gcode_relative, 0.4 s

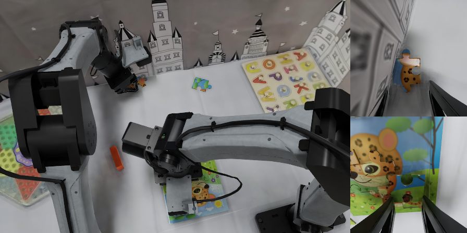R 168 19 26, 2 -2 -100, 13 99 -2, 38. L 463 82 28, 8 -37 -93, -96 -26 2, 55. Camera 7 67 684, 43 -11 -90, -25 -97 0

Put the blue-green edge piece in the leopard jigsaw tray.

T1 G91 G1 X0.0 Y-0.1 Z-0.2 A0.0 B0.0 C0.4 S26.2
T2 G91 G1 X0.0 Y0.0 Z0.0 A0.0 B0.0 C0.0 S54.9
